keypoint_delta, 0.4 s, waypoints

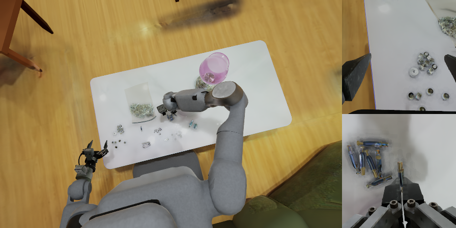R 1 1202 216, 1 100 1, -46 -1 89, 6. L -443 1050 -3, 2 59 81, 100 -2 0, 88. Camera 1232, 0 99 15, 100 0 0

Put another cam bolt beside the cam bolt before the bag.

R443490462485499503510499496
